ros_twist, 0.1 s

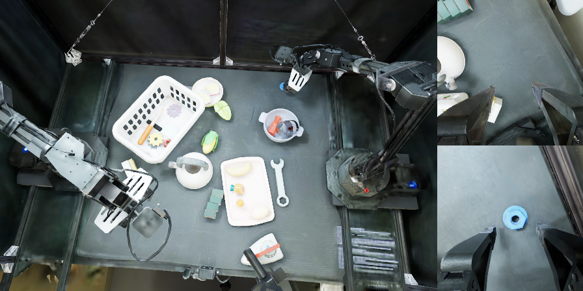R 348 -251 29, 15 28 -95, 91 -42 2, 48. L -164 175 219, -9 -17 -98, -84 54 -1, 44. Camera -249 -24 942, 34 2 -94, 6 -100 0

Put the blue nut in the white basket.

right_twist: {linear: {x: 0.002, y: 0.004, z: -0.021}, angular: {x: 0.00, y: 0.00, z: 0.00}}
right_gripper: {position: 0.050}
left_twist: {linear: {x: 0.000, y: 0.000, z: 0.000}, angular: {x: 0.00, y: 0.00, z: 0.00}}
left_gripper: {position: 0.045}
